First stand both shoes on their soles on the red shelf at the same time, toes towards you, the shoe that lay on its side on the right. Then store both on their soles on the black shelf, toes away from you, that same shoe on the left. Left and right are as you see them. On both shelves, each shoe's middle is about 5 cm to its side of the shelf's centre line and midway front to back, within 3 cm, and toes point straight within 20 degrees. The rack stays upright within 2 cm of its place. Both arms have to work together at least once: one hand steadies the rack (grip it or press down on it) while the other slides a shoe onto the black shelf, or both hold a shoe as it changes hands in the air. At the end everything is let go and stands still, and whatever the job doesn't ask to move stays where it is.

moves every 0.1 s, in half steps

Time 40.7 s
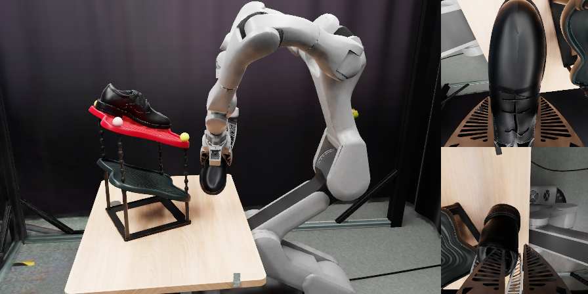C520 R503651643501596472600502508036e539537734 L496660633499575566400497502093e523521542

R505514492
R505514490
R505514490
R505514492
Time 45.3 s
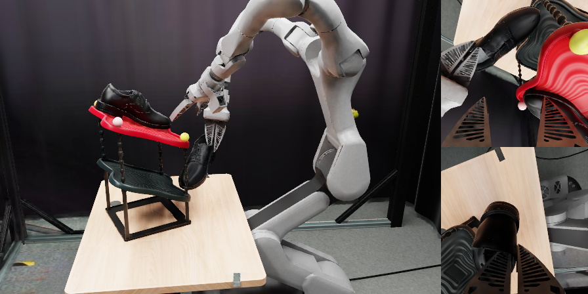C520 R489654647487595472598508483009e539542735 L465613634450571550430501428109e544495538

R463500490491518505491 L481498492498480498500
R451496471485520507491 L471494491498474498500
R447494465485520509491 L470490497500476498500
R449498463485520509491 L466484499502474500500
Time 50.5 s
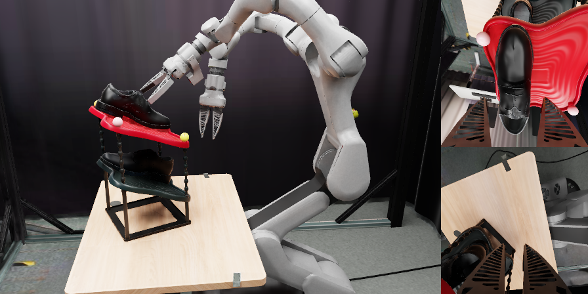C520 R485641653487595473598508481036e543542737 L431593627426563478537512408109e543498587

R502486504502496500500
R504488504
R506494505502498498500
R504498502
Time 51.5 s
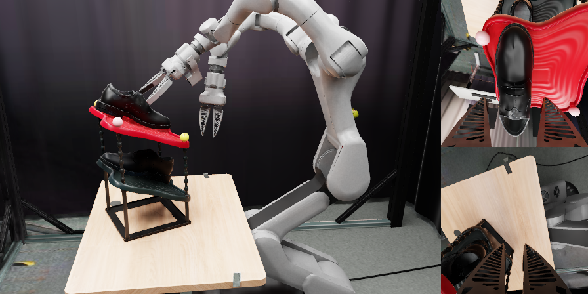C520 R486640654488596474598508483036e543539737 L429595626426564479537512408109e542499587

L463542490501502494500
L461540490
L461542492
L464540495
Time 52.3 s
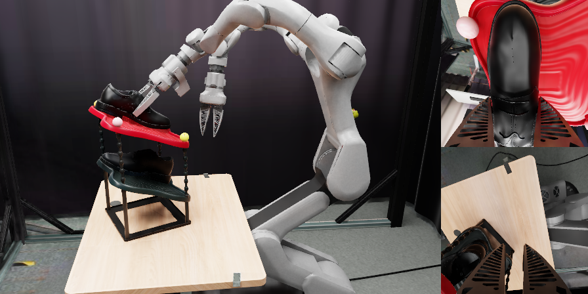C520 R486640654488596474598508483036e543539737 L419604624427566480536512407092e534507586

L500502502500500500460
L500502500498500500460
L500468500
L500434500
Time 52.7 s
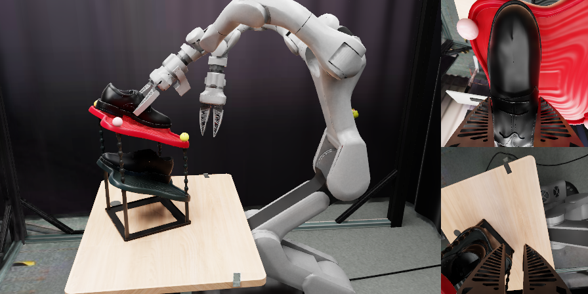C520 R486640654488596474598508483036e543539737 L420602624428566480536510407092e534507586

L496442500
L496472498
L500494498
L500494498
L500496500
L500496500
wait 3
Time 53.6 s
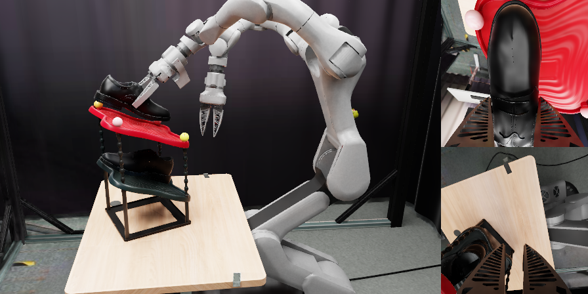C520 R486640654488596474598508483036e543538737 L419596624427566480536511407092e536503584

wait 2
R508492475 L529506493498512496490
R517484449 L558510485497526492490
R514490459 L548504484497522494490
R509502485 L545502492498524496490
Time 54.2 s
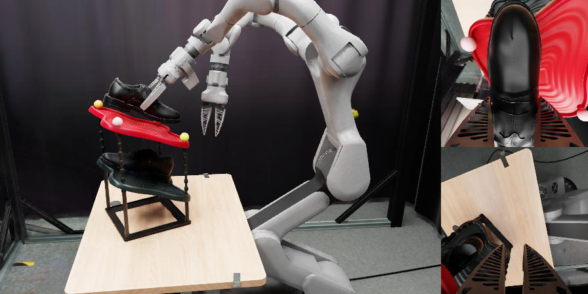C520 R488637647488596474598508482036e539535734 L428598622429569487525508404092e539497577

R504504498 L556512503498534496490
L568518502497538494490
L568516504499538494490
L540508502500522496490e511488449
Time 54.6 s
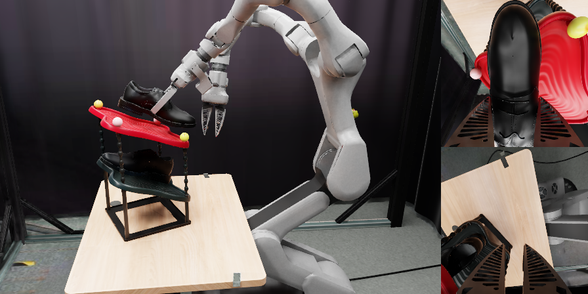C520 R488637647488596474598508482036e539535734 L440602624431572504500506400092e544491565

L542510502500522496490e509492449
L558516507500530496490
L550518503500522496490
L546510504500522498490
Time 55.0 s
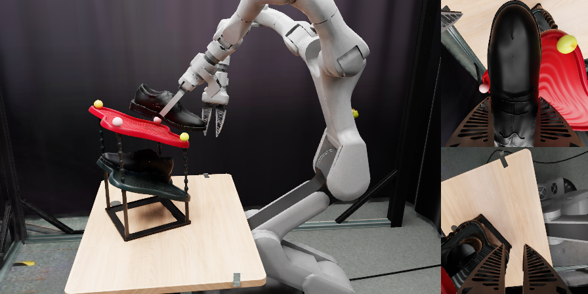C520 R488637647488596474598507483036e539535734 L451605624434574516483506402092e546489555

Re504488498 L560516508500530496490
Re504488498 L554516503500524496490
R494494495 L552514505500524498490e511504453
R498496496 L562518508500530498490e511506445
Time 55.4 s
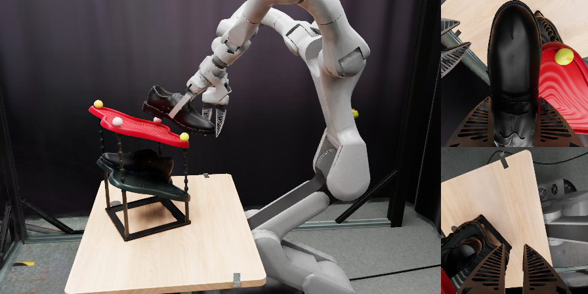C520 R489638647488596475598508483036e539534733 L462608626440575528465506407092e549488547

L556522503503524494490
L556522501503524494490
L562524504502528496490
L558524501500524496490
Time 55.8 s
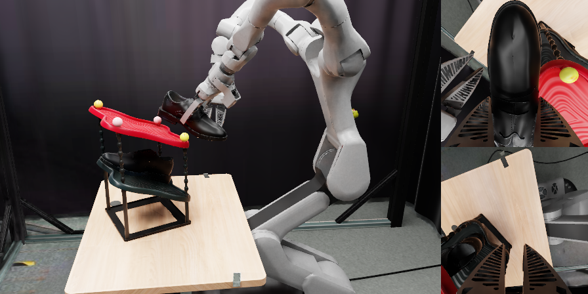C520 R488637647488596474598508483036e539533733 L473613626448577538449508415092e551490538

L552530501500524496490
L554540499500528496490
L555542497501524494490
L541552494501522494490
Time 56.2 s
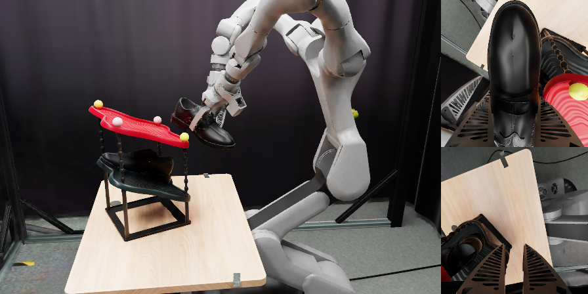C520 R488637647488596474598508483036e539533733 L483620625457578546435509425092e550492533

L529566489499522494490e466540475
L526574484499522492490e462546476
L517548492501512494490
L511548491499512494490
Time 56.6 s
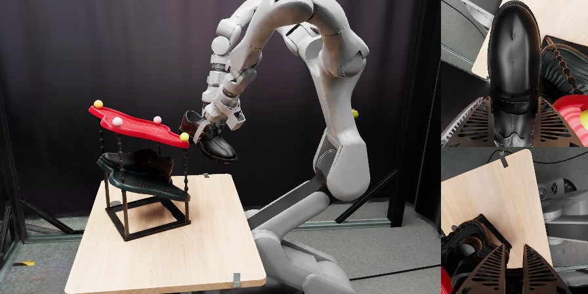C520 R488637647488596474598508483036e539533733 L486631622465580550427511432092e545498530

L509560489498518496490
L512578481499520494490
L511552491501514494490
L510552499500516496490
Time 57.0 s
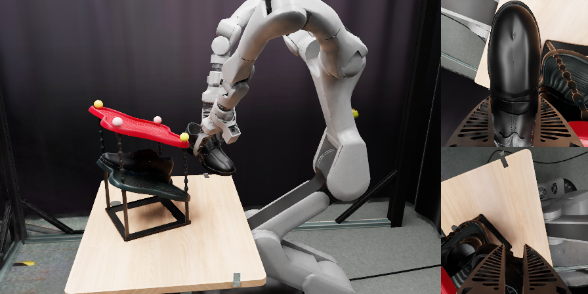C520 R488637647488596474598508483036e539533733 L487643620474581553419512443092e539505530

L512564501500524496490
L514570499500524496490
L515562513502530498490e459554508
L519556530506536499490e456558514
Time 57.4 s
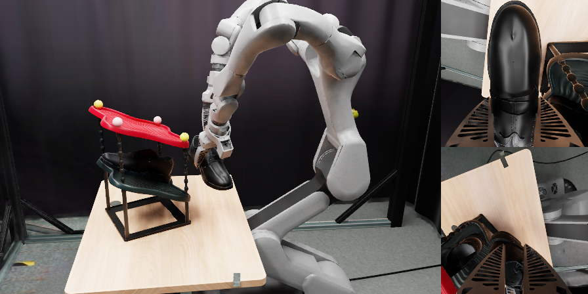C520 R488637647488596474598508483036e539533733 L490656619487582555409512460092e531513533

L524544538508538499490
L528530545510538499490
L519510536510522499490
L517502536510520501490
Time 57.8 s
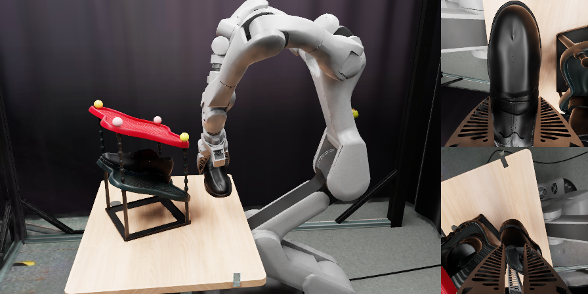C520 R488637647488596474598508483036e539533733 L493662623499581559403514480092e526521536

L518496540510526503490
L516496540510524501490
L511496527508514501490
L512492525508512501490
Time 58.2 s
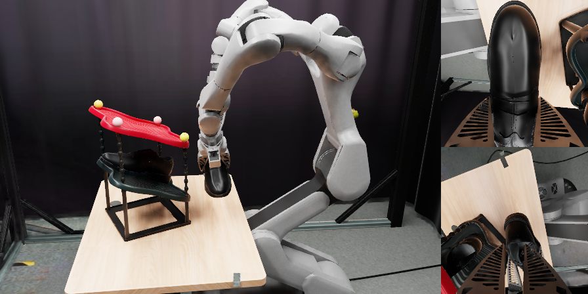C520 R488637647488596474598508483036e539533733 L495663627506579561401513492092e523523539

L513488527508514501490
L511488527508514501490
L512488525508514501490
L512488525508514501490
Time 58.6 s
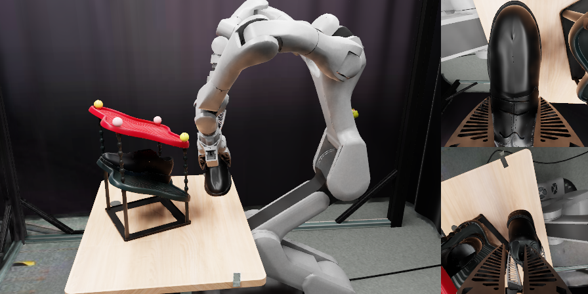C520 R488637647488596474598508483036e539533733 L496662629511578562401513501092e523524540

L512488525508512501490
L512490523508512501490
L510490519506508501490
L508492517504504500490
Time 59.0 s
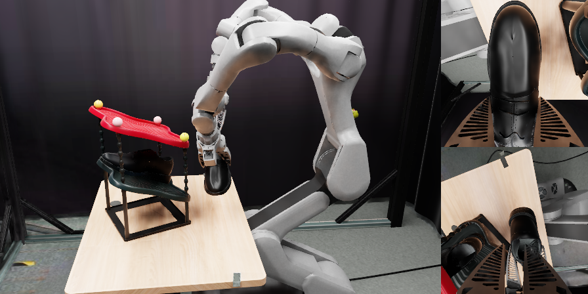C520 R488637647488596474598508483036e539533733 L497661631513577563401512506092e522525541

L509492515
L507492513
L507492511
L507492511
L505494511
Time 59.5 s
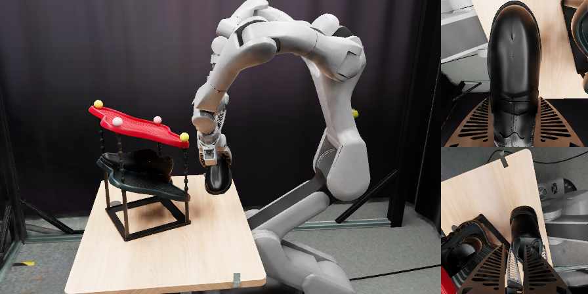C520 R488637647488596474598508483036e539533733 L497661632514576563401512507092e522525541

L503496506
L504498504
hold
hold
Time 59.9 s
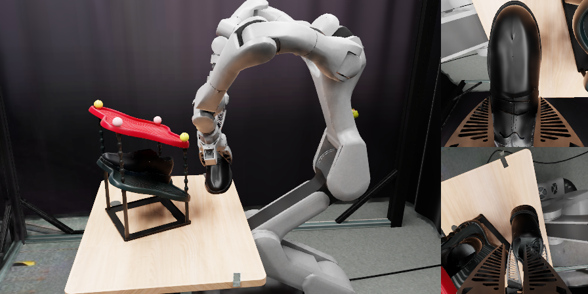C520 R488637647488596474598508483036e538533733 L498660632514576564401512507092e522525541

hold
R495522493500498500500
R487542489498496500500
R493554489
R497548490
